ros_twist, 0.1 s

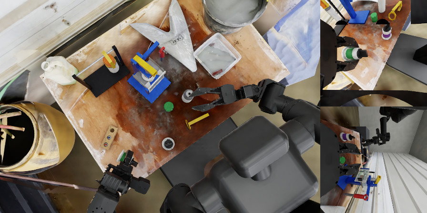R 273 -21 179, 38 92 -1, 92 -38 7, 40. L 239 348 89, 28 -19 -94, -41 86 -29, 46. Camera 226 175 1210, 10 -7 -99, -57 -82 0

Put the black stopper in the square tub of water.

right_twist: {linear: {x: -0.008, y: -0.008, z: -0.008}, angular: {x: 0.00, y: 0.00, z: 0.00}}
right_gripper: {position: 0.040}
left_twist: {linear: {x: 0.063, y: -0.068, z: 0.053}, angular: {x: -0.61, y: 0.07, z: 0.40}}
left_gripper: {position: 0.000}
